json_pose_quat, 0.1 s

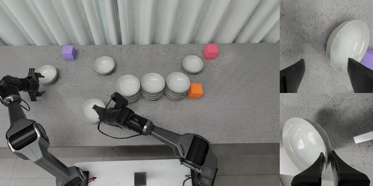R 260 164 85, 30 49 -82, -39 -72 -58, 11. L 450 498 65, 51 -5 -86, 86 -3 51, 69. Camera 0 5 850, 44 -2 -90, -3 -100 0
{"right": {"position": [0.260, 0.164, 0.085], "rotation": [0.290, -0.922, 0.239, -0.089], "gripper": 0.011}, "left": {"position": [0.450, 0.498, 0.065], "rotation": [0.201, 0.697, 0.665, 0.175], "gripper": 0.069}}

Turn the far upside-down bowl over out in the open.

{"right": {"position": [0.265, 0.165, 0.098], "rotation": [0.304, -0.918, 0.230, -0.106], "gripper": 0.000}, "left": {"position": [0.451, 0.514, 0.085], "rotation": [0.182, 0.696, 0.659, 0.220]}}
